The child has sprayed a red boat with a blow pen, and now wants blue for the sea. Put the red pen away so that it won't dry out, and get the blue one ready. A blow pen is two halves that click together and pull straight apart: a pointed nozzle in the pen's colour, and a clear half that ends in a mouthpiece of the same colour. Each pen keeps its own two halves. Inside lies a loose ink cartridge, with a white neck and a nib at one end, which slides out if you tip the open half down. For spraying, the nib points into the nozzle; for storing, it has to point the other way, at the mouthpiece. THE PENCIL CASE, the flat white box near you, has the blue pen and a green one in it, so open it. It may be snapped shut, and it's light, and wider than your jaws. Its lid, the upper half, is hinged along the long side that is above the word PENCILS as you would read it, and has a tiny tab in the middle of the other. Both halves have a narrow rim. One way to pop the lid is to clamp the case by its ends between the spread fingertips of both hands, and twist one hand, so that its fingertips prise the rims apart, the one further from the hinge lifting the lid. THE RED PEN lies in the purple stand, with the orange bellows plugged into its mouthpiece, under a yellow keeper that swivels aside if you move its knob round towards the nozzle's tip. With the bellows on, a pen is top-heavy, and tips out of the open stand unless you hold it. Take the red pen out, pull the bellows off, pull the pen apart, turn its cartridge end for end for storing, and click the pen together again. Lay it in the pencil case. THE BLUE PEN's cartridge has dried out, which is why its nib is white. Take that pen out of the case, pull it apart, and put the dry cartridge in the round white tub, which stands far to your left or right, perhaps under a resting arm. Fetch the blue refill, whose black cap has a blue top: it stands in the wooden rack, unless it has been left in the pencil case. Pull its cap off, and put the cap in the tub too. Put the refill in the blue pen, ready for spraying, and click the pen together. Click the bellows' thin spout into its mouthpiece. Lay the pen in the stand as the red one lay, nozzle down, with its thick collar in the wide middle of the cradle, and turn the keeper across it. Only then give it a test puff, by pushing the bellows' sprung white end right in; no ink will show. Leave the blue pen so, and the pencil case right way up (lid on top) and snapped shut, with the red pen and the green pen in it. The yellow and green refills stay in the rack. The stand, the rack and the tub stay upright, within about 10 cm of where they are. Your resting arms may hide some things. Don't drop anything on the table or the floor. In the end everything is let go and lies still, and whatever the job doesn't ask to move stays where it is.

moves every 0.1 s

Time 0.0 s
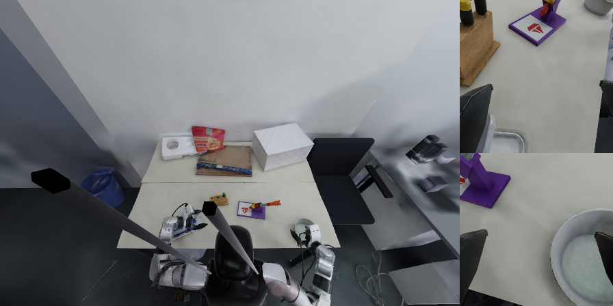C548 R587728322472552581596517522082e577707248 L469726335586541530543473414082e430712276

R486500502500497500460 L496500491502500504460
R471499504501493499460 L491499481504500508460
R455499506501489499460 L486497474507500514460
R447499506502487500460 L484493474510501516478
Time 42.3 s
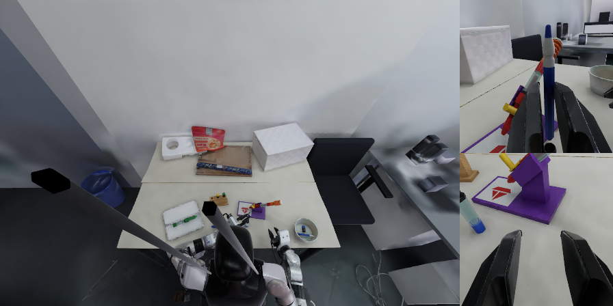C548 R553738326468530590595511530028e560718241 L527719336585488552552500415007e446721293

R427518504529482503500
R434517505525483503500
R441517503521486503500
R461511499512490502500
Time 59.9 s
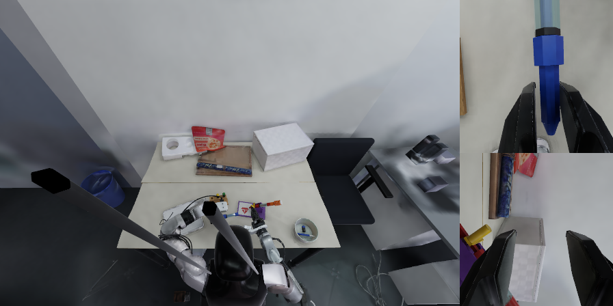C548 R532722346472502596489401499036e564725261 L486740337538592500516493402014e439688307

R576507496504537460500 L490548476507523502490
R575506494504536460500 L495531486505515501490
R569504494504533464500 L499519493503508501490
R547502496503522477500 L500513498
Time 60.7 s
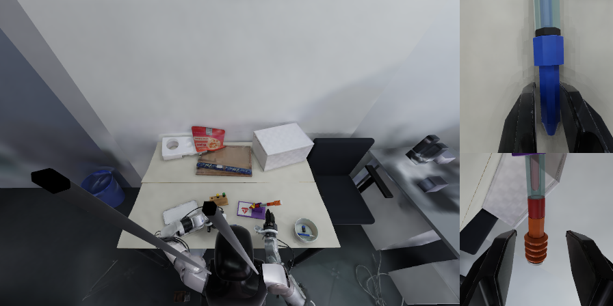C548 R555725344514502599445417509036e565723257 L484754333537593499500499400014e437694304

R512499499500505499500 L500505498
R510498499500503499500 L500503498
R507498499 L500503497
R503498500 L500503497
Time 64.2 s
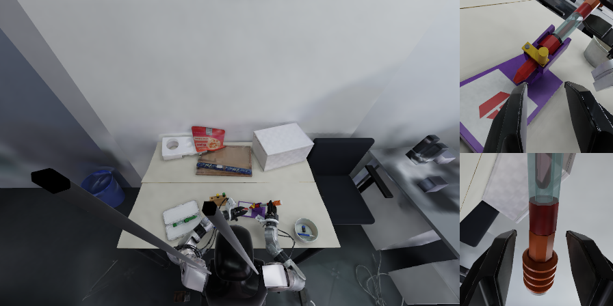C548 R560724356521502598443419514036e568722271 L525736350591525533541454422026e452718301

hold
hold
hold
R500500500500499500464 L505500503
R500500500500497500464 L511499507
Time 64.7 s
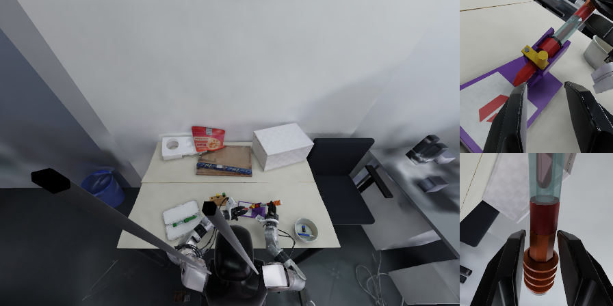C548 R560724356520502598443419513019e569722271 L526735351591524533541454421026e453718301

R499500500500496501479 L514500509499499499500
R500500500500496501484 L515503509
R500500500500498501484 L515505508
R500500500500499500484 L515506507
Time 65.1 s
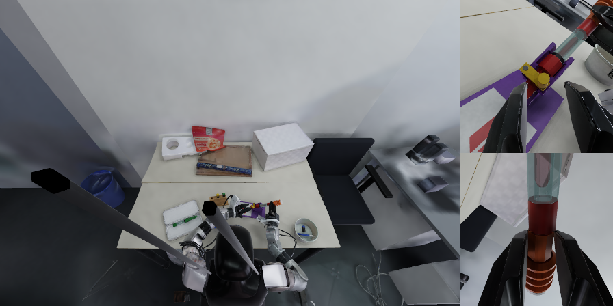C548 R560724356517502599443418512017e570721271 L531734354591523534541453422026e459718304

Re504496503 L515508506
Re504496503 L516508505
L508508506
L502507506
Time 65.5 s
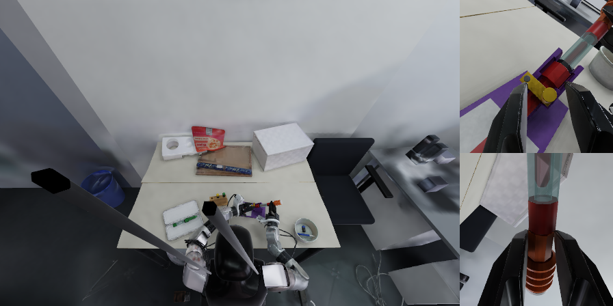C548 R560724356517502599443418511017e571720271 L535736357591523535542452423026e464717306

L495509505
L493510504
L494510505
L493510508
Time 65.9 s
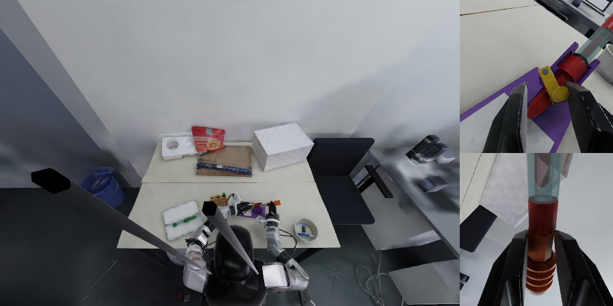C548 R560724356517502599443418511017e571720271 L533739359591523534541452423026e465716307

L494509511
L497507511
L498506514
L500504514
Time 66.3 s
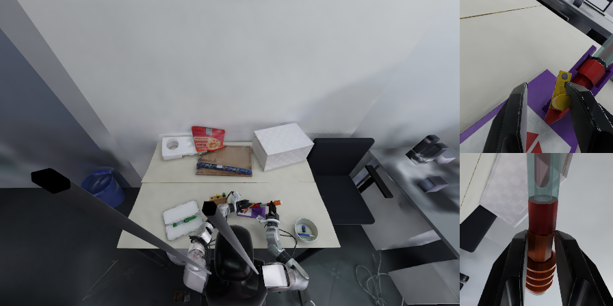C548 R560724356517502599443418511017e571720271 L532740364591523534541452422026e469714309

Re503496503 L498504510
Re503496503 L497505504
L498504500
L500503499
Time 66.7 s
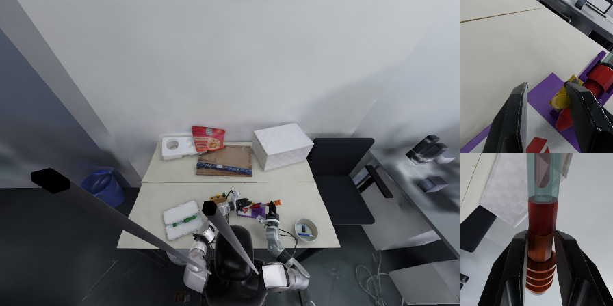C548 R559724356516502599443418511017e572719272 L532741365591523534541452423026e473712310

L501502499
L501502499
L501502499
L501502499
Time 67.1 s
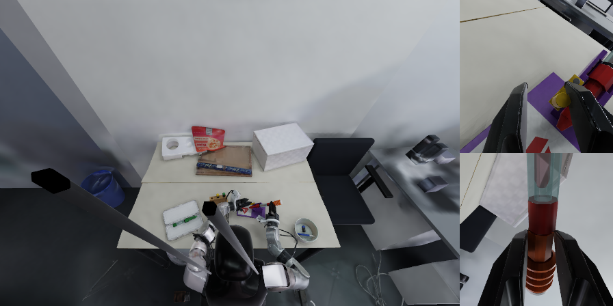C548 R559724356516502599443418511017e572719272 L532741365591523534541452422026e473712310

L501501499
hold
hold
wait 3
L499498496
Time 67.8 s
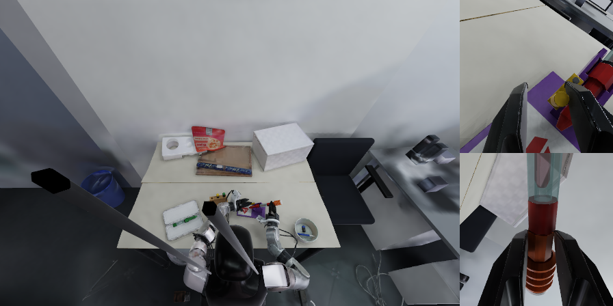C548 R560724356517502599443418511017e572719272 L532741365591524534541453422026e472712310

L497496493
L481492485
L467488480
R496495501 L471481470502505504500
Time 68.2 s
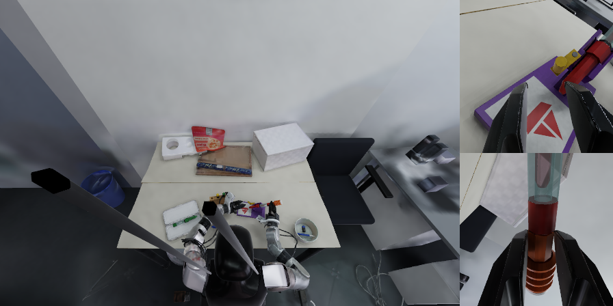C548 R560724356517502599443418511017e572719272 L523741362590527535544455423026e461715307

R492491501 L481475464505508509500
R483479502 L477470460507511515500
R476470503 L466471458507512519500
R458476494503489502490 L453471464507513521500
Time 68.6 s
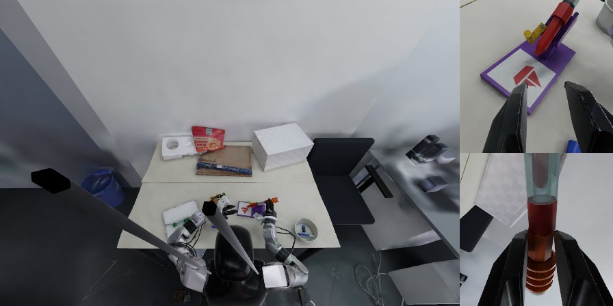C548 R555719357517503598444418513017e571719275 L511734350586542529543470415026e442709302

R445487484502480505490 L445469473508513520500
R428494486502470508490e499499505 L444470485508512517500
R417492493503464510490e495500516 L445474493507510515500
R420496506502466510490 L466484500505506509500
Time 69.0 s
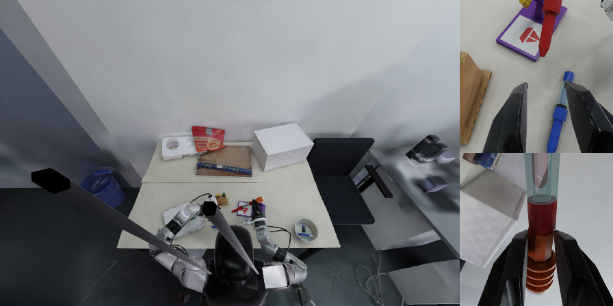C548 R530714355482499598450414490017e570719279 L489725342576561520534488407026e430693296

R428500514500469509490 L483490504503502503500
R456502512499481505490 L496494505
R481504504498491502490 L496494506
R495503499 L497494506502498499500
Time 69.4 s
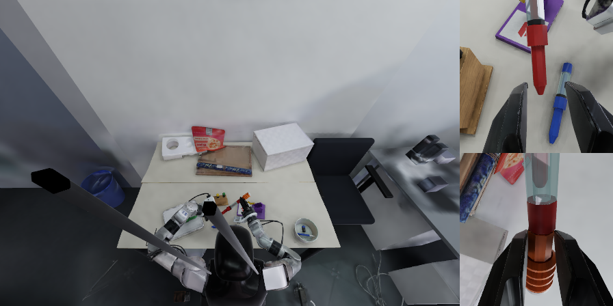C548 R516714358462498592458411481017e567719286 L487724342576563518531489406026e429692295

R497499499 L497494506502498499500
R498498499 L497496505
R498498499 L498498503
R498498499 L499499501
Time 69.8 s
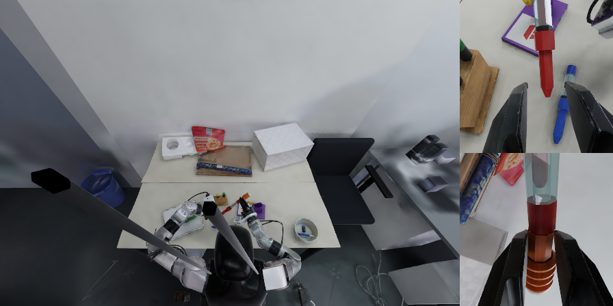C548 R516714358461498592458411481017e567719286 L487723343576562520532490406026e429692295

R498498499
hold
hold
hold
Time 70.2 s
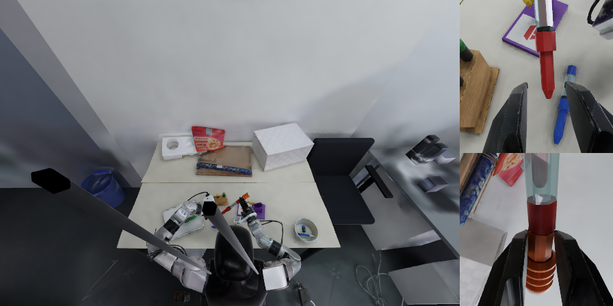C548 R515714358461498592459411480017e567719286 L487723343576562520532490406026e429692295

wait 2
L509510500501498496500
L518520500502497493500
L521518501502498494500
L519510502502500497500
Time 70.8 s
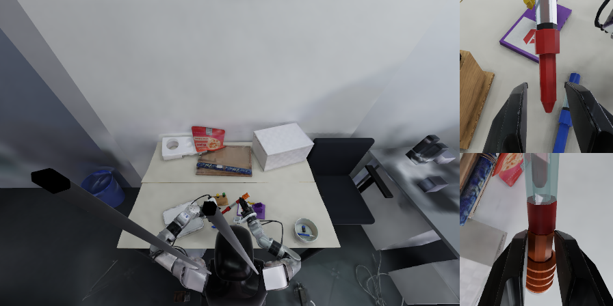C548 R515714358461498592459411480017e567719286 L491728344579557523535489407026e430697295

L515509503
L515510503
L509507503
L504504501
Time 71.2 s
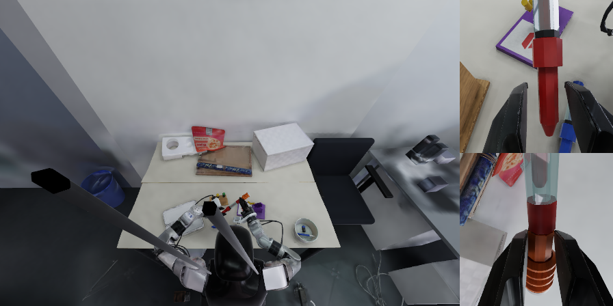C548 R515714358461498592459411480017e567719286 L495731345579556523535489407026e433700297

L502501500
L503500499
L503500499
L502500498
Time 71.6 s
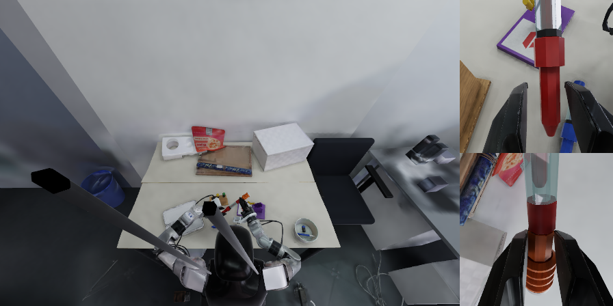C548 R515714358461497592459411480017e567719286 L495731345579557524536489407026e433700297

L502500499
hold
hold
hold
hold
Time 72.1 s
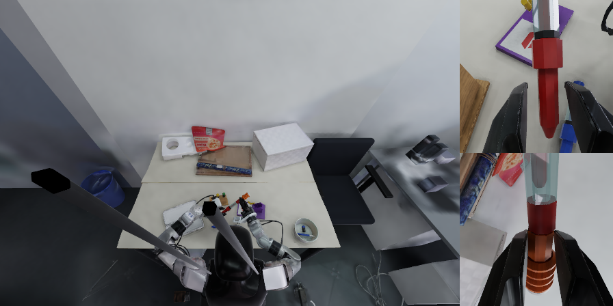C548 R515714358461498592459411480017e567719286 L496731345579557523535489407026e433700297

L500500499500500499474
L500500499500500499474
L501500499500500499487
L500500499500500499487
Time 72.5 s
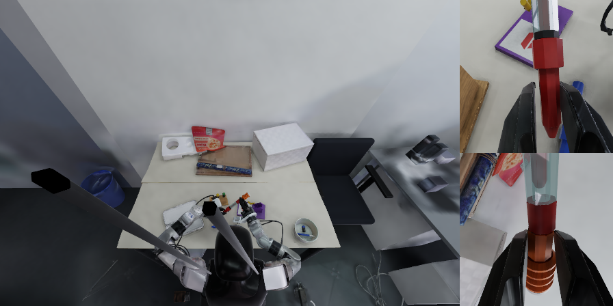C548 R515714358461498592459411480017e567719286 L496731345579557523535489407014e433700297

R501499501503501496490 L500500499500500499487
R502497501505501492490
R506495503504501492490
R510494505502501495490
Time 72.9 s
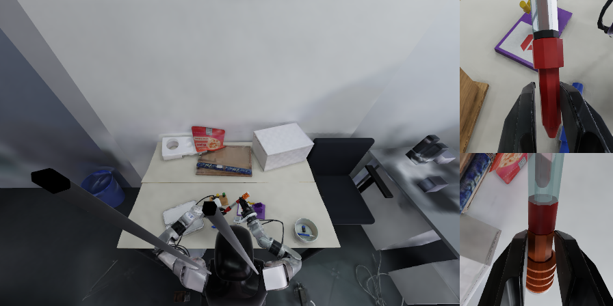C548 R515713358460497592453415477017e568718286 L496731345580556523534490407014e433700297

R513492506
R516490508 L499502500
R511493505
R504498502
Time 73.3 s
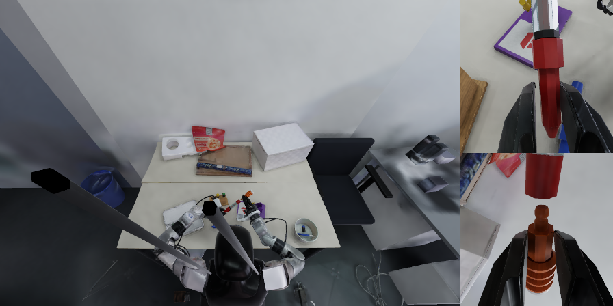C548 R519710359462496592452415477017e570716287 L496731344579556523535489407014e433700297

hold
hold
hold
hold
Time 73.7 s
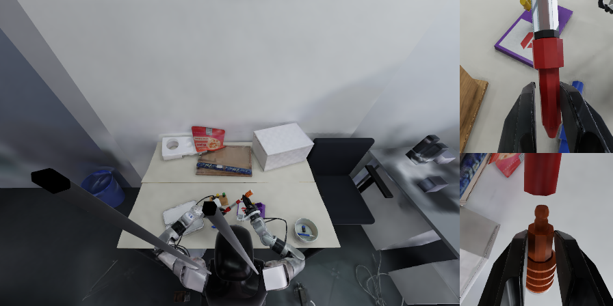C548 R520710359461496592452415477017e570716287 L496731345579556523535489407014e433700297

hold
hold
hold
R505496503
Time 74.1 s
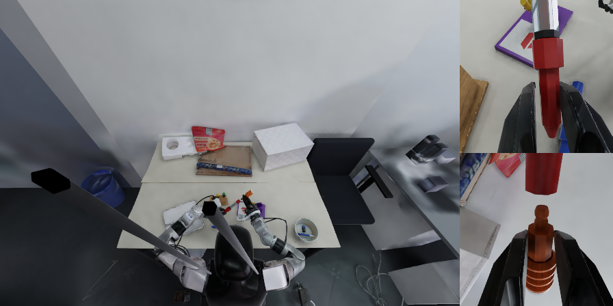C548 R520710360461497592452415477017e571716286 L496731345579556523535489407014e433700297

R511492505
R520496500497501512490
R526501493493501524490
R535508487489502537490
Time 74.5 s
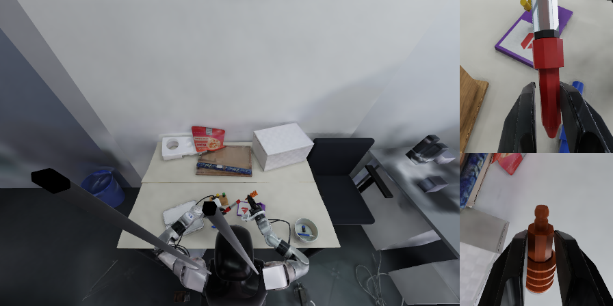C548 R526710359462496593462410481017e573714283 L496731345579556523535489407014e433700297

R540508485488503544490
R542511482486503551490
R543513481485503555490
R543518480484504558490
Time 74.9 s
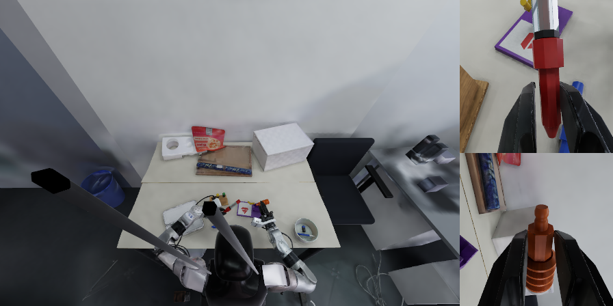C548 R543717352472494596526403501017e576715267 L496731345579556523535489407014e433700297

R542521480484504560490
R538526480484504560490
R535529480485504559490
R530532480485504555490
